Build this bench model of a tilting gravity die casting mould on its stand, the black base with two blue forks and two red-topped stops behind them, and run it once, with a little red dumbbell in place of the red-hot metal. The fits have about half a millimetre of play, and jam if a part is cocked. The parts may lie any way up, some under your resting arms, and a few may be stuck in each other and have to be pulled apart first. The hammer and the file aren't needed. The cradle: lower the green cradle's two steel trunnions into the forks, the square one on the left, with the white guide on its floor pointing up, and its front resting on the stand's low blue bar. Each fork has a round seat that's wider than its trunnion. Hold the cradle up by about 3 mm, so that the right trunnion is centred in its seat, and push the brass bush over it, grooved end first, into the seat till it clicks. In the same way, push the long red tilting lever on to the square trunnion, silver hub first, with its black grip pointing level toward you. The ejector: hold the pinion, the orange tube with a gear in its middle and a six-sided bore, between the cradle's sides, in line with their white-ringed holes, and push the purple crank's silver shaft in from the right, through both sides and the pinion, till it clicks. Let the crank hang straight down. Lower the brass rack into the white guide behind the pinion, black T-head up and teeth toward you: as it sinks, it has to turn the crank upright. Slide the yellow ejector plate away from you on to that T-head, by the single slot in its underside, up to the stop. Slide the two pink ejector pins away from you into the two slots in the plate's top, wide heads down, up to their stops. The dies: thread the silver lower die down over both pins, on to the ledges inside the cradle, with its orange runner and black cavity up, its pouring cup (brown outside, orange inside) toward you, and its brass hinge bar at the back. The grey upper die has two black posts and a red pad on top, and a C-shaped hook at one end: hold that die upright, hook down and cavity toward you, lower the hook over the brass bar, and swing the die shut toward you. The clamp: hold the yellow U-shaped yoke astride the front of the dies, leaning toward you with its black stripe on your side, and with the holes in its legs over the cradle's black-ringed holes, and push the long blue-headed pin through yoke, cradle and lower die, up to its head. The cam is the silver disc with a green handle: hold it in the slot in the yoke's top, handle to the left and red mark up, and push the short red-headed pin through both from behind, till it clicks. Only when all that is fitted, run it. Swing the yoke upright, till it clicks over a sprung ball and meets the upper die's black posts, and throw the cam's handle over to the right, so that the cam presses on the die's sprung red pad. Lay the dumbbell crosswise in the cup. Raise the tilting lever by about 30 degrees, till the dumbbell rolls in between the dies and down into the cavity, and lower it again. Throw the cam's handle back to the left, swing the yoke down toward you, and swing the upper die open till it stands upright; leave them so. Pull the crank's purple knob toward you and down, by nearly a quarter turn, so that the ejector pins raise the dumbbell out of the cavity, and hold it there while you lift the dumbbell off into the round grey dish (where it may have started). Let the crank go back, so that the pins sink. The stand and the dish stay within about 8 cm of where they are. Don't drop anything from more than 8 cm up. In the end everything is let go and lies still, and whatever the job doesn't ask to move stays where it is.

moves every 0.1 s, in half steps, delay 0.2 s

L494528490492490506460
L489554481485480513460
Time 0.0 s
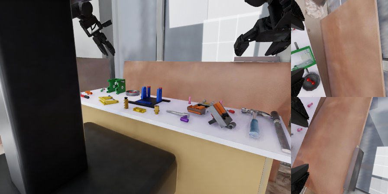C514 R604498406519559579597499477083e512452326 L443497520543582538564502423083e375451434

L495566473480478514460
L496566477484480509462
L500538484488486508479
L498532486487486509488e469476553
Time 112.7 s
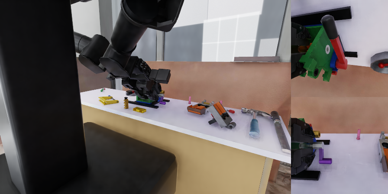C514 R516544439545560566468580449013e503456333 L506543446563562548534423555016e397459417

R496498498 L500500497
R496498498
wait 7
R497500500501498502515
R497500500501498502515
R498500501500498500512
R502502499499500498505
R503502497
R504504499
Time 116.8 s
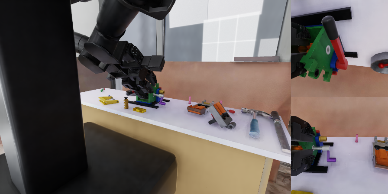C514 R509532429545561566468580449010e502451323 L506543446562562548534423555016e397459416

R496500501
R494502500
R496502498
R497500500
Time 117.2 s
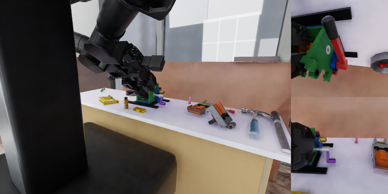C514 R510531430546560566468580449000e503451323 L506543446562562548534423555016e397459416

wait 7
R521496506500490513500
R543490511501480523500
R567500514504478520500
R555514521507478520500
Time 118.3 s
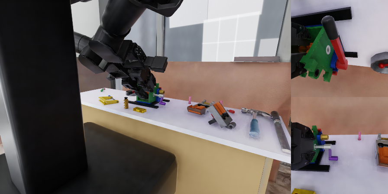C514 R510532429537564568465577447000e508450321 L506543446562562548534423555016e397459416

R544514515505486512500
R536516511502492506500
R519524507501492507500
R525524505501494504500
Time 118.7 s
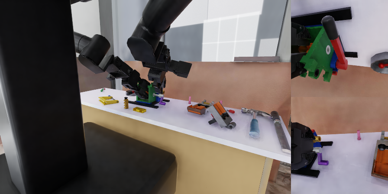C514 R519535432519566573462573444000e526445318 L506543446562562548534423555016e397459416

R522518505501494504500
R518516503
R517514504500498500500e504502505
R511512504500496503500
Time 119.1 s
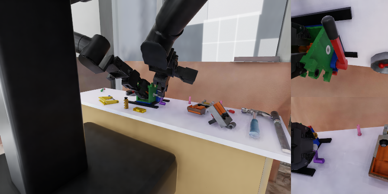C514 R522540432513566574461572442000e530444320 L506543446562562548534423555016e397459416

R511512504
R515512503501498502500
R511510504500498503500
R511506501
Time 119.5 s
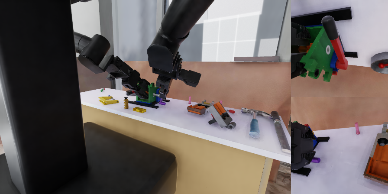C514 R523542433510566574461571441000e531444321 L506543446562562548534423555016e397459416

R507500502
R503500500
R504500502
hold
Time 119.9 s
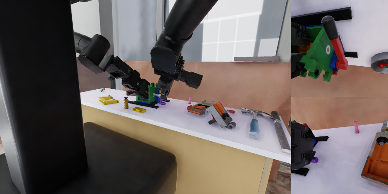C514 R524543433508567574461570441000e532444321 L506543446562562548534423555016e397459416

R504500502
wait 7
R497504500
R496506501
R490502506
R486498512
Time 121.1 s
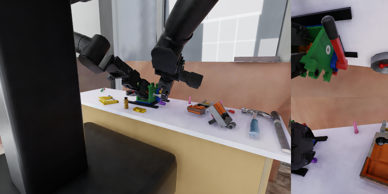C514 R525544433509567574461570441000e532444322 L506543446562562548534423555016e397459416

R485498510
R487498509
R487500509
R483498511
